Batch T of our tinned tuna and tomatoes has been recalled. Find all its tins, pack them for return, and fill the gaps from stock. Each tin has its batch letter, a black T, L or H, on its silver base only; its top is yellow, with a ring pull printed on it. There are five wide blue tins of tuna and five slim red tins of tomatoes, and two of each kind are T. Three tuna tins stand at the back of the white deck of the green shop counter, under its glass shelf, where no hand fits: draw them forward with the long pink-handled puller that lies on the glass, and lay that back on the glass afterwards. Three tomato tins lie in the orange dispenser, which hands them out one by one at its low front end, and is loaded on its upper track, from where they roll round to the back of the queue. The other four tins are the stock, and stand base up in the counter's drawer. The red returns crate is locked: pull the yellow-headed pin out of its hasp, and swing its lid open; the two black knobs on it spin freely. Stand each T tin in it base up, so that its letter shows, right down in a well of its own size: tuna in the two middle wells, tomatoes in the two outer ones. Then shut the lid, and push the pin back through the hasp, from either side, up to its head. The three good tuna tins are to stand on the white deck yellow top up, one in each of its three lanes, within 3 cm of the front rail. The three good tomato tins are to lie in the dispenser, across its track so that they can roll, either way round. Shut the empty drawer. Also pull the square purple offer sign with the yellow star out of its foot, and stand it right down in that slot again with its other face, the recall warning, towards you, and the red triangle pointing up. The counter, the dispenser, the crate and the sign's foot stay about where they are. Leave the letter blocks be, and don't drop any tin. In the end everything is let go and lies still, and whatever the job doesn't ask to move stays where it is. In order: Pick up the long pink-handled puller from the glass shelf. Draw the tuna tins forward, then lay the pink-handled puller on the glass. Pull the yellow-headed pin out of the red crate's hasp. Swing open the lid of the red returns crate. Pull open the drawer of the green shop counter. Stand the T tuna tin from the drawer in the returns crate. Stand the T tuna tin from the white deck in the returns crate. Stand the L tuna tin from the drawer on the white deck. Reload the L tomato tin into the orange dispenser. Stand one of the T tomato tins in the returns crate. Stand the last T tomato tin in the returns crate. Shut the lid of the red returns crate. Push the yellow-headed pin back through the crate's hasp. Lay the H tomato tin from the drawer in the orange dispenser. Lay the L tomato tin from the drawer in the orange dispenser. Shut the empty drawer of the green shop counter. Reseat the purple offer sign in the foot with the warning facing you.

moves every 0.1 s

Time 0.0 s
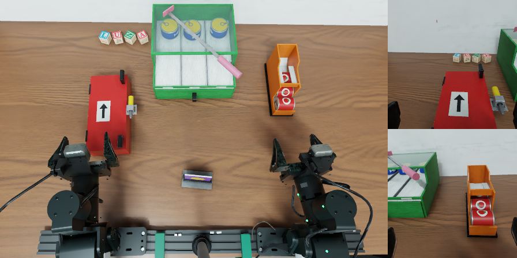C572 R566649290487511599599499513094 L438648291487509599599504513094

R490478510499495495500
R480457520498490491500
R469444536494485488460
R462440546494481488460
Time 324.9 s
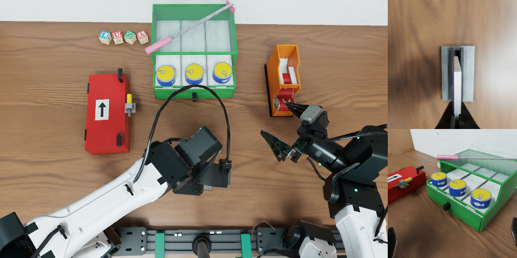C572 R550636299428520567567495574094 L508671269527596503491506401004

R499508498496499502500
R499504498
hold
hold
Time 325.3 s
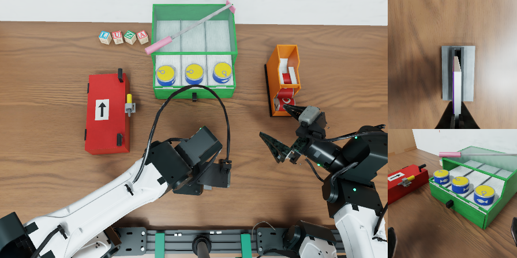C572 R550638298427521566567497575094 L507671269526596504491506401004

hold
hold
L502507500499501501497
L503513500497500503497
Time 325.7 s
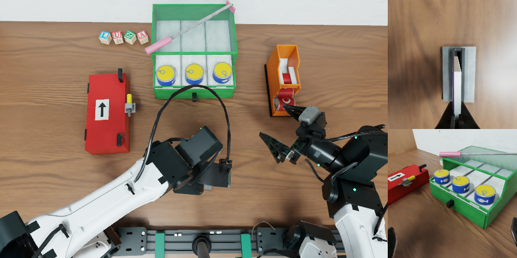C572 R550638298427521566567498574094 L508673269526597503491506401004

L502517499496500504497
L502515499497500503497
L502508500
L500503499
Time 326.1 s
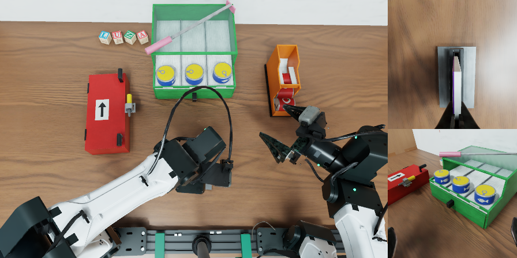C572 R550638298427521566567498574094 L508677269523597500491503400004

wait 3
L501503499499500501497
L500508499498500502497
L501513500497500503497
L502515501497500503497
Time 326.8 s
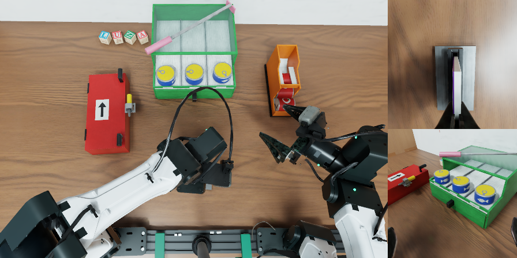C572 R550638298427521566567498574094 L508679269521598499491501400004

L502510501
L501510500
L501509500
L501509500
L501509500
L501509500
L500509500
L500509500
L501509500
L501509500
L501509500
L500509500
L500509500
L499497499500501499497
L497485498502501497497
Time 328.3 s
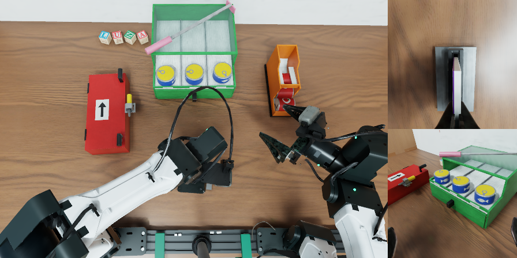C572 R550638298427521566567498574094 L508679269521598499491500400004

L495474496504501495497
L494463496506501493497
L499477499504501494497
L504495503502501498497
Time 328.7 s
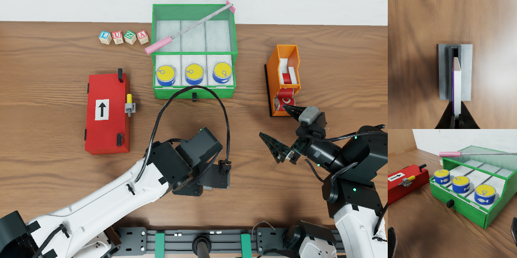C572 R550638298427521566567498574094 L507672268525597502491505400004

L504504503
L502503502
L502499501
L502498501
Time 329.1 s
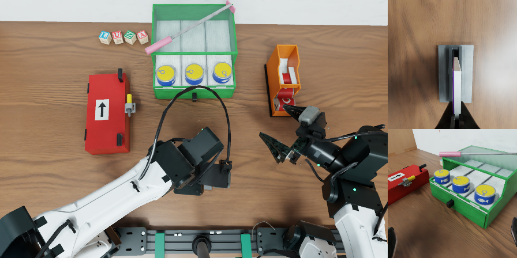C572 R550638298427521566567498574094 L508674269525597502491504400004

L502498501
L502498501
L502498501
L501498501
L501498501
L501498501
L501498501
L501498501
L501498501
L502502502499500500497
L502506502
L503509502498500502497
L502512501497500503497
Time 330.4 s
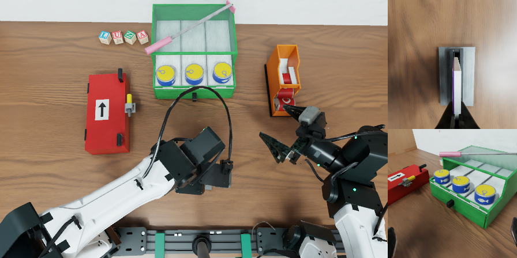C572 R550638298427521566567498574094 L508675269524597502490504401004

L501509501498500502497
L502503501
L502499501
hold
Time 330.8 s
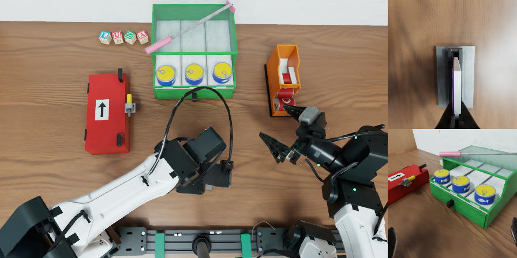C572 R550638298427521566567498574094 L508677269522598500490502401004

hold
L501503501499500501497
L501508501
L502513501498500502497
L501515501497500503497
L499512500497500503497
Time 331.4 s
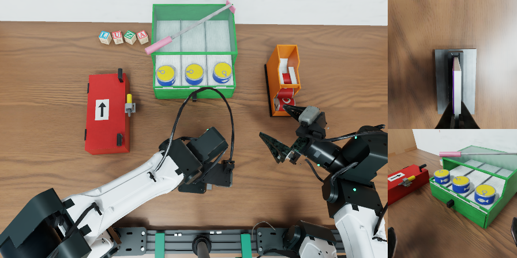C572 R550638298427521566567498574094 L509681269520598498490500401004

L499507500
L499502500
L499502500
L499502500
L499502500
L499502500
L499502500
L499502500
L499502500
L499502500
L499502499
L499502499
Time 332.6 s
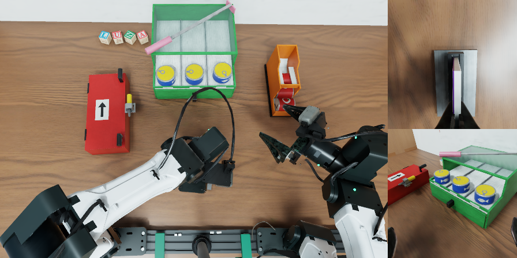C572 R550638298427521566567498574094 L509681270520598498489500401004

L499502499499499500523
L499502499499499501523
L499500499500499500514
L500497500
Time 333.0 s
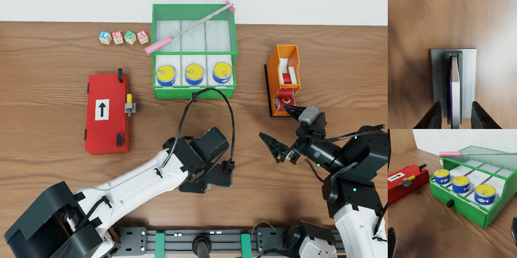C572 R550638298427521566567498574094 L509683269518598496489498401026

L498481498503500496500
L495466497505499493500
L491451511508491483500
L489447526509483475500
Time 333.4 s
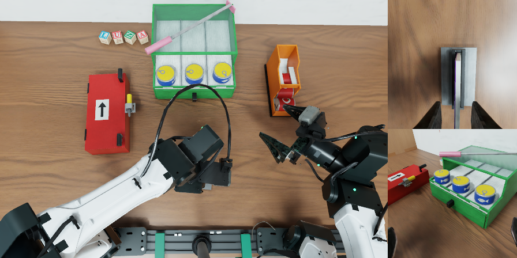C572 R550638298427521566567498574094 L508672272529596505494506400026

L480452534505475470500
L475458533500472468500
L469462530498472465540
L467461528499473462540
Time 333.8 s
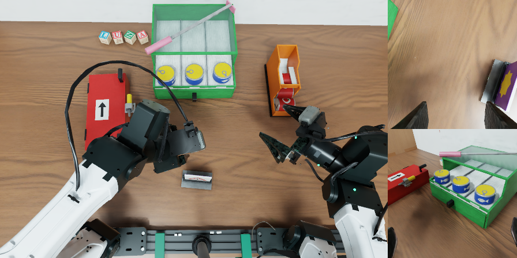C572 R550638298427521566567498574094 L497656288555579528531512406056

L461461523503475461540
L458461520506478461529
L452465513510481463516
L449470507513484464500
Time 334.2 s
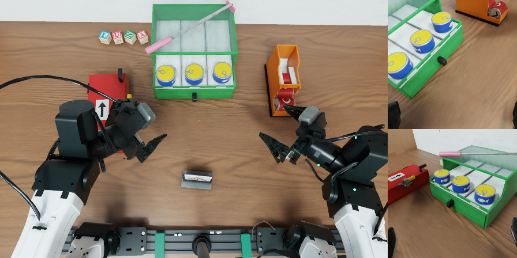C572 R550638298427521566567498574094 L480644299565551556560509421093

L453477498514488470500
L459482492513491476500
L486496489504500483500
L509507489495507487500
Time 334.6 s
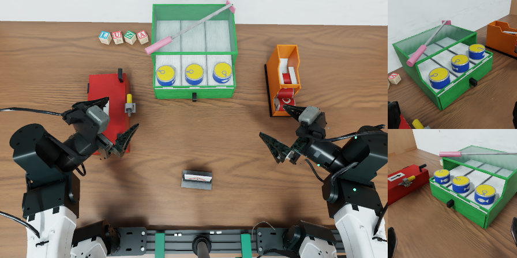C572 R550638298427521566567498574094 L463636302563522575575509435093

L515510491493509491500
L509507494495505495500
L507505494497504497500
L506504495498503497500
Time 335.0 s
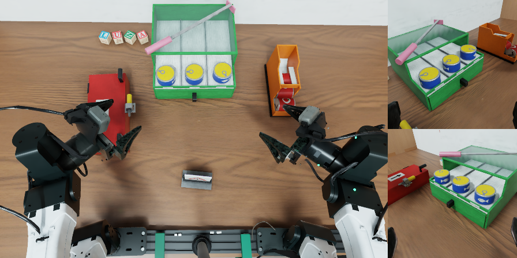C572 R550638298427521566567498574094 L465638301567521571572503431093

L506504495498503498500
L506505495498502498500
L505504496498502498500
L503503497
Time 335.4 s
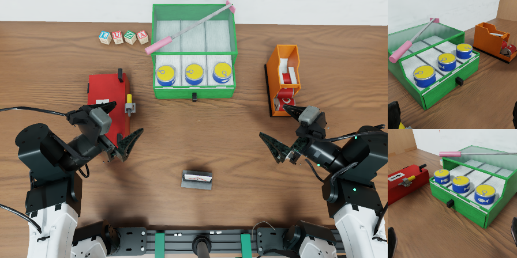C572 R550638298427521566567498574094 L466639300569522569571500430093

L501500499
L501500499
hold
hold
